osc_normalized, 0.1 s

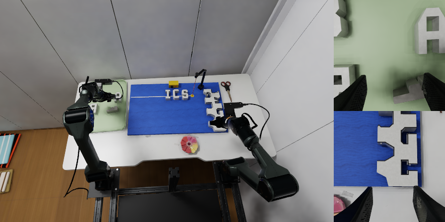R 230 -298 175, 49 0 -87, 0 -100 0, 46. L 454 352 87, 31 0 -95, -3 -100 0, 59. Camera -169 14 1057, 47 -3 -88, -6 -100 0

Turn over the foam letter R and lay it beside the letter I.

[0.000, 0.000, 0.000, 0.000, 0.000, 0.000, 0.08, -0.002, 0.089, -0.013, 0.000, 0.016, -0.003, -0.21]
